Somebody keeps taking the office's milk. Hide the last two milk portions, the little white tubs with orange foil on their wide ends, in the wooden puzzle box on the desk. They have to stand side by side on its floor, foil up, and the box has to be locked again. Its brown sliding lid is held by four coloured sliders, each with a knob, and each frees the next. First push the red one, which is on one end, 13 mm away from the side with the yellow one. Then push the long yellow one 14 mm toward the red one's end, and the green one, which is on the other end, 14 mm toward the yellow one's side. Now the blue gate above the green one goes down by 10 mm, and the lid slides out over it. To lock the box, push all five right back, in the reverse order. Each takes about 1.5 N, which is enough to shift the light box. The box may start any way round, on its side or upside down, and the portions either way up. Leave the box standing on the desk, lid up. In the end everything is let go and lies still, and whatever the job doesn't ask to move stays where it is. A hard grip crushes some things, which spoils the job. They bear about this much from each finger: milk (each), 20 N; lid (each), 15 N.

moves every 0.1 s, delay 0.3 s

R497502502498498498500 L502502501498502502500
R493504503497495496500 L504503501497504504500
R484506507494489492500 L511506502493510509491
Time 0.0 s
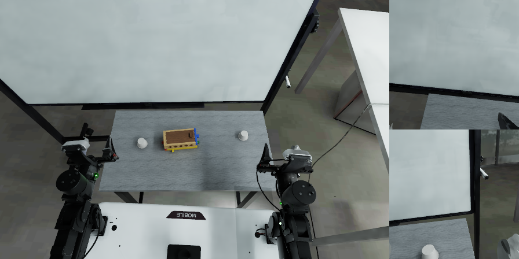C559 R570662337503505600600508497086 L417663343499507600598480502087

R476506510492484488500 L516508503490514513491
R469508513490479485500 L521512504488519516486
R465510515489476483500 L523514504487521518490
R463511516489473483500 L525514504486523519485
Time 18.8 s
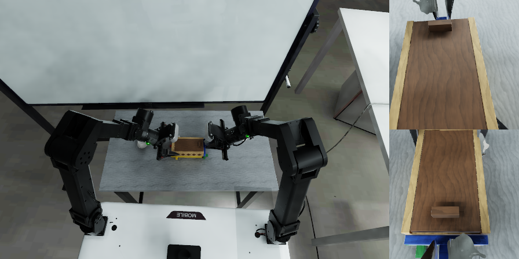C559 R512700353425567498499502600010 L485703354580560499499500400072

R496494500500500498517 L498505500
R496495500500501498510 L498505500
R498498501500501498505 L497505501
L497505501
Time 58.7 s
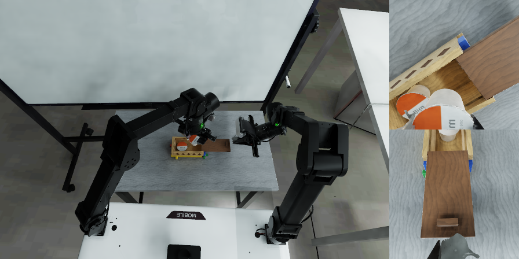C559 R539692354426567500501501600000 L499690355499600500585501448043

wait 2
R501502504500498500500 L499507499500499500500
R502504508500496500500 L499513499500497500500
R501503506500497499500 L500518500
R501502502 L502519503
L502518503
L502518503
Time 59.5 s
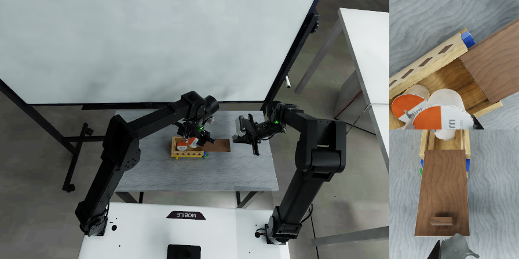C559 R539693355426567498498501600000 L498695354497600498586501450043

L501515502
L501512502
L501506503500499500514
L501503502500499500506
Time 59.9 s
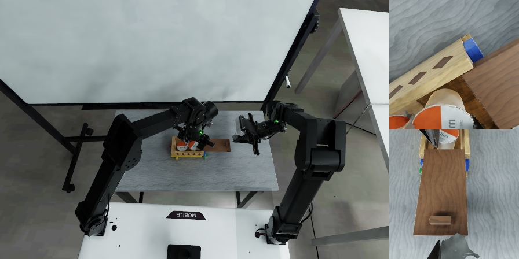C559 R539693356426567498498501600000 L498701354498600499586501450043

L500501500
hold
L501493500
L501487499
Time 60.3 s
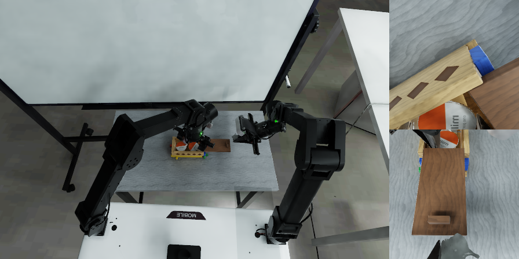C559 R539693356426567498498501600000 L498703354497600499587502450049

L501475499
L500467499
L496467499500504495500
L492472498499508491500
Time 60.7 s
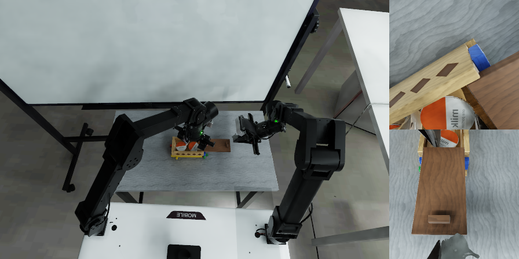C559 R539693356426568498498501600000 L498701354497600499587502450049

L487475499498514485507
L484477501499518480507
L483479502501521476510
L484482501503523474507
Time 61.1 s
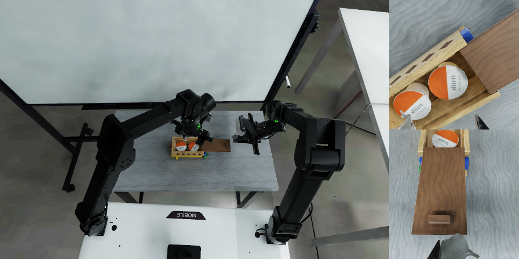C559 R539693356426568498498501600000 L495689353506600496582493444051

L488488501506522477508
L492491501508519480505
L496494501508515484505
L497496502507511486500
